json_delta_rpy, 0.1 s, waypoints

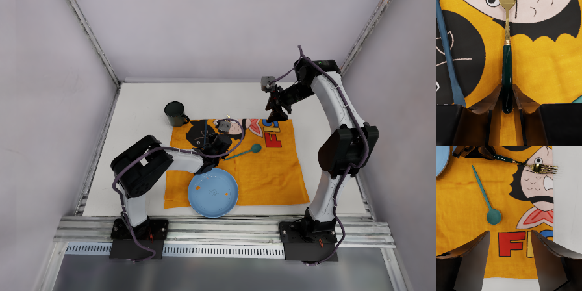R 391 -161 207, 2 73 -68, 100 0 3, 54. L 347 23 25, 80 -17 -57, -24 -97 -5, 13. Camera -111 16 850, 49 1 -87, 2 -100 0

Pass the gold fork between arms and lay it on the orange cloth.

{"right": {"position": {"x": -4.1, "y": 14.0, "z": -1.0}, "rotation": {"roll": 0.0, "pitch": 2.3, "yaw": 0.3}}, "left": {"position": {"x": 4.9, "y": -6.6, "z": 39.5}, "rotation": {"roll": -1.9, "pitch": -1.2, "yaw": -3.2}, "grip": 0.00}}
